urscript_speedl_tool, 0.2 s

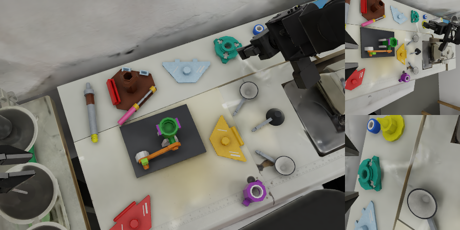R 202 700 450, -29 87 40, -78 3 -62, 53. L -228 465 87, 68 70 22, 31 0 -95, 21. Camera 799, 0 94 35, 100 0 0

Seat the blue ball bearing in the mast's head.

speedl(in_tool([-0.040, -0.211, 0.078, 0.28, -0.03, 0.59]), a=5) # right
rq_move(126) # right
speedl(in_tool([0.000, 0.000, 0.000, 0.00, 0.00, 0.00]), a=5) # left
rq_move(203) # left
